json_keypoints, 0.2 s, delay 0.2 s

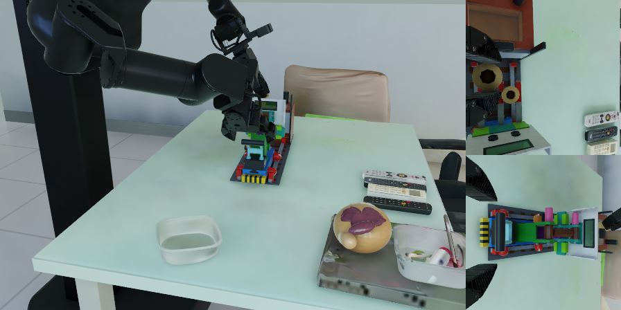R 385 -43 167, -5 76 -64, 100 6 0, 84. L 340 306 203, 51 2 -86, 3 -100 0, 38. Camera 648 -1114 556, -26 89 -37, 96 28 0
{"right": {"points": [391.1, -134.7, 244.1, 333.0, -46.3, 167.2, 437.0, -39.8, 166.7]}, "left": {"points": [279.4, 303.8, 306.7, 341.0, 276.6, 203.1, 339.4, 335.1, 203.3]}}

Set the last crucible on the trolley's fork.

{"right": {"points": [391.1, -134.7, 244.1, 332.7, -46.3, 167.2, 437.2, -39.8, 166.7]}, "left": {"points": [284.9, 281.7, 275.7, 346.0, 273.9, 172.2, 345.3, 293.9, 172.2]}}
